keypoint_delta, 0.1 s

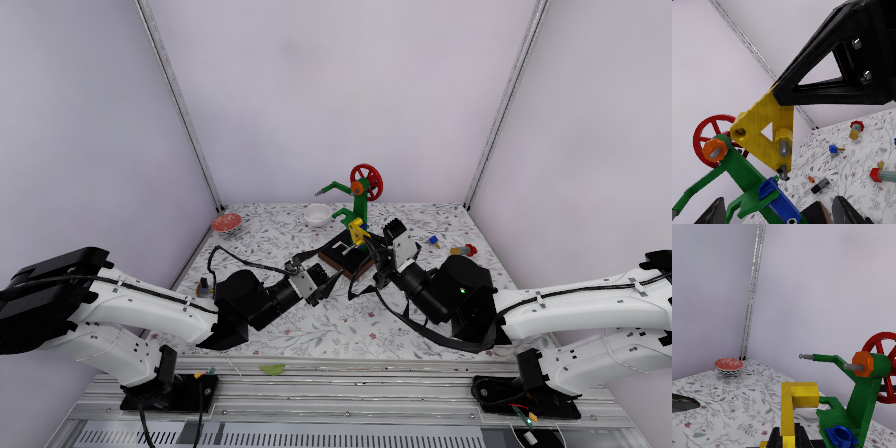R 63 345 370, -60 -17 78, 80 -18 57, 7. L -16 389 352, 79 -19 58, 56 61 -56, 59. Camera 666, -1 64 77, 100 2 0

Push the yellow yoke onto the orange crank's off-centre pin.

R499503500505502504494504496 L500500500502503498497497503
